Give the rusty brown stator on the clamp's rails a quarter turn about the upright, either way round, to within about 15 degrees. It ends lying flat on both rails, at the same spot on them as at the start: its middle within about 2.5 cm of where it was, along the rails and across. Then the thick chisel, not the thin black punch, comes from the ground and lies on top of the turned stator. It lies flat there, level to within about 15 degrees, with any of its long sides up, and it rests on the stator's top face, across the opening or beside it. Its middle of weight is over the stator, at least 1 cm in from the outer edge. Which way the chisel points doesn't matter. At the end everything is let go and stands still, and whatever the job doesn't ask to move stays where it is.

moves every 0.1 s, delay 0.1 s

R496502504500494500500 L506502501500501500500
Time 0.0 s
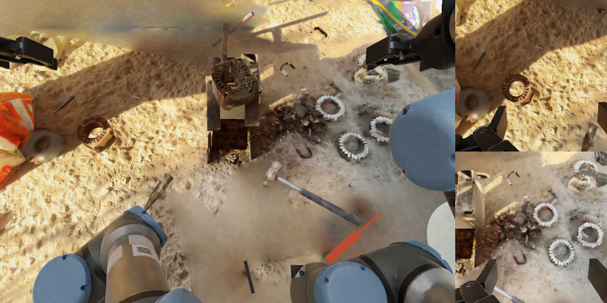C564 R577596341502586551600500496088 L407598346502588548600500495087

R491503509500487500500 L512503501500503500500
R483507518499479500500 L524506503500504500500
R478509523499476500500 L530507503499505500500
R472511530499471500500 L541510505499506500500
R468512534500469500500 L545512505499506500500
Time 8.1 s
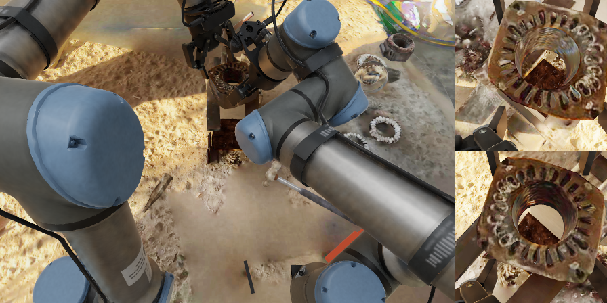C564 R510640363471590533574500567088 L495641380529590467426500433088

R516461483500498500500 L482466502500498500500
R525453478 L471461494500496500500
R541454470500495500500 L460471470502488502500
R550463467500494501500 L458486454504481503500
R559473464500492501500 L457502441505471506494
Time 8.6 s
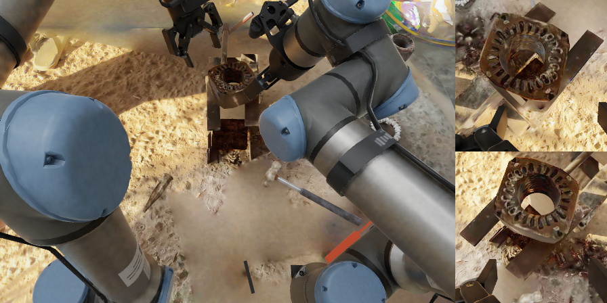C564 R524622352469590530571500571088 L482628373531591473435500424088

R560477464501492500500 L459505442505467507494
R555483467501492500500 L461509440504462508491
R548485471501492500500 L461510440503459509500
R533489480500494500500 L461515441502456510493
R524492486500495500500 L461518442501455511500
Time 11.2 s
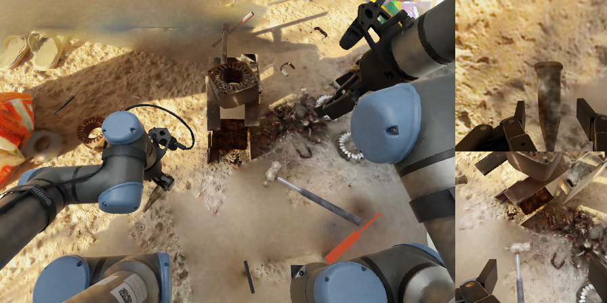C564 R550614336465590526560500580088 L447695320500600500586500450052

L500517499
L500508500500500500484
L500503499500500500484
L500499500500500500460
L500499500500500500466
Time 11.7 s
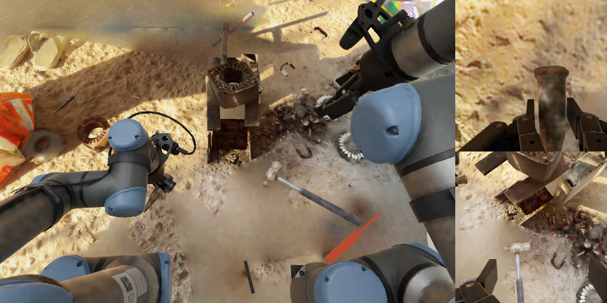C564 R550614336465590526560500580088 L447701320500600500586500450033

L500499500500500500468
L500498500500500500473
L500493500500500500473
L500489500500500500473
L501474501
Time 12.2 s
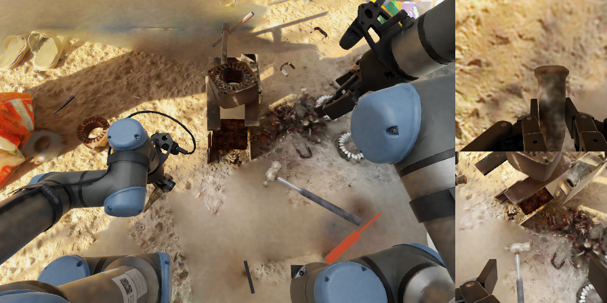C564 R550614336465590526560500580088 L447699320500600500586500450027

L501463501
L502448503
L503444503
L504446504
L504452504
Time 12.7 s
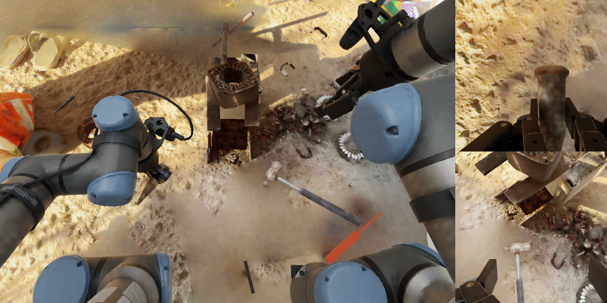C564 R550614336465590526560500580088 L448678321500600500586500450027

L502472502
L501487501
hold
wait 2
L503488503
L506477506
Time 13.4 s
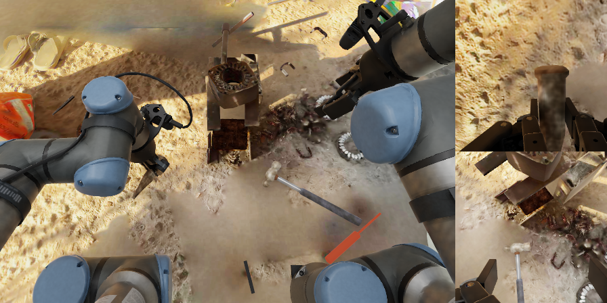C564 R550614336465590526560500580088 L449670321500600500586500450027

L513453513
L517440516
L521428520
L521428520
L525427524
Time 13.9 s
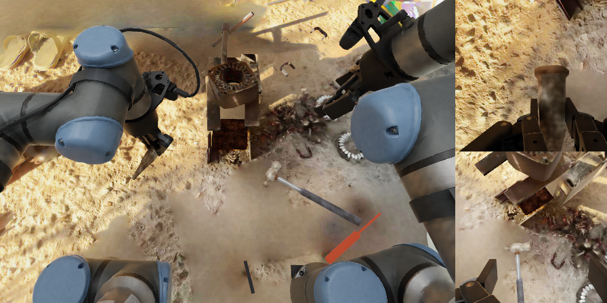C564 R550614336465590526560500580088 L456647328500600500586500450027

L527429526
L535437533
L540445537
L549461546
L553472549
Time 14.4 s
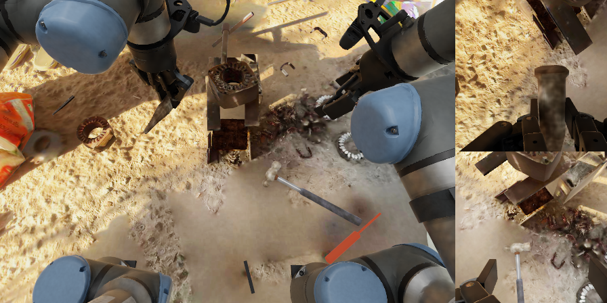C564 R550614336465590526560500580088 L473616344500600500586500450027

L556489552
L556497551
L551509547
L546512543
L532524531
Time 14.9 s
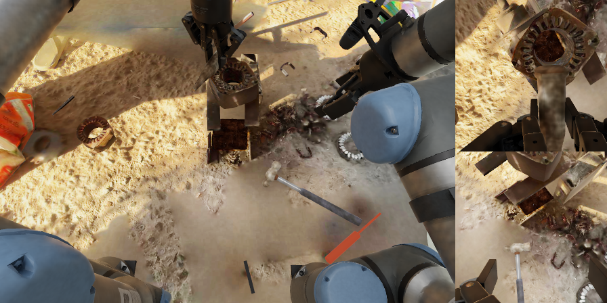C564 R550614336465590526560500580088 L495614364500600500586500450027

L523531522
L510535509
L505532504
L500524500
L500518501
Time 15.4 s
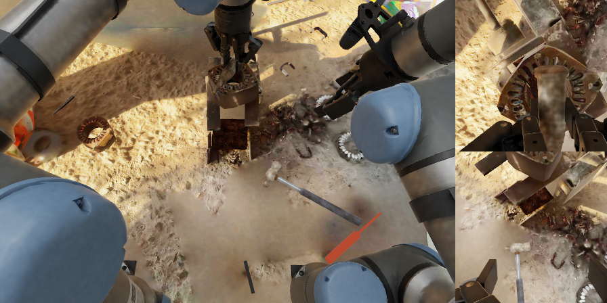C564 R550614336465590526560500580088 L503627371500600500586500450027

L500511500
L500508500
L500503500
hold
hold
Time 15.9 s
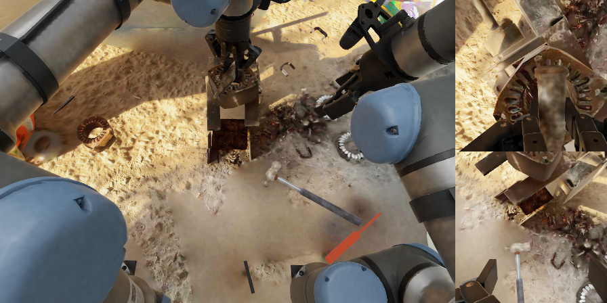C564 R550614336465590526560500580088 L503631371500600500586500450027

hold
L500501501500500500528
L500501501500500500528
L500500500500500500528
L500500500500500500519
L500489500500500500506
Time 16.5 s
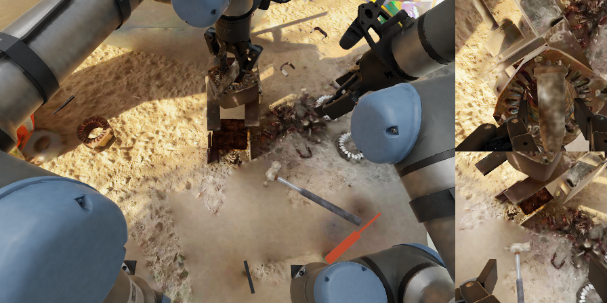C564 R550614336465590526560500580088 L503632372500600500586500450052

L500479500
L499460499
L497449499
L488446496
L480452494
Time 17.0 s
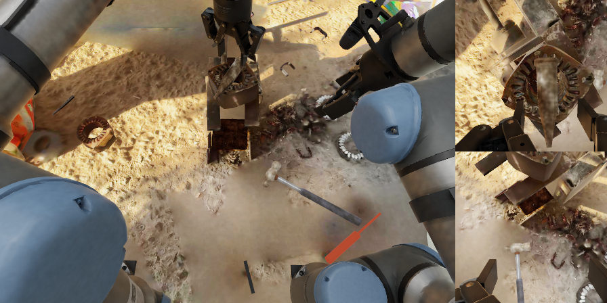C564 R550614336465590526560500580088 L502615371500600500586500450055

L479467493
L484476495
L492490497
L496495499
hold
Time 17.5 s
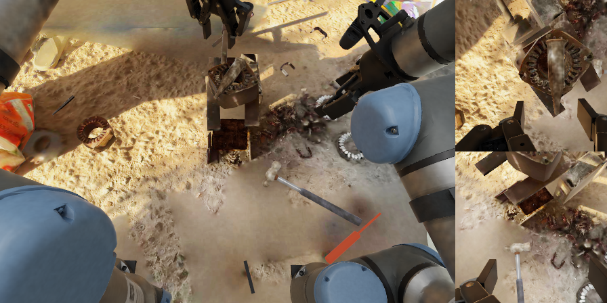C564 R550614336465590526560500580088 L495606369500600500586500450055

hold
hold
hold
hold
hold
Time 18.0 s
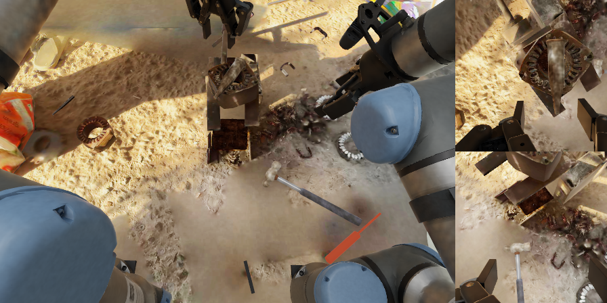C564 R550614336465590526560500580088 L495605369500600500586500450055

hold
hold
hold
hold
hold
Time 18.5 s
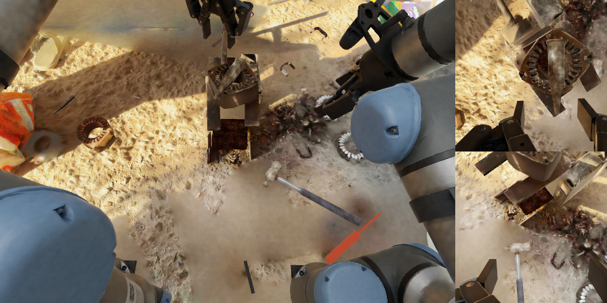C564 R550614336465590526560500580088 L495605369500600500586500450055

hold
hold
hold
hold
hold
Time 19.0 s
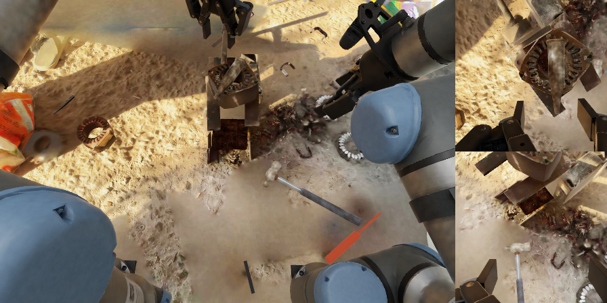C564 R550614336465590526560500580088 L495605369500600500586500450055

done
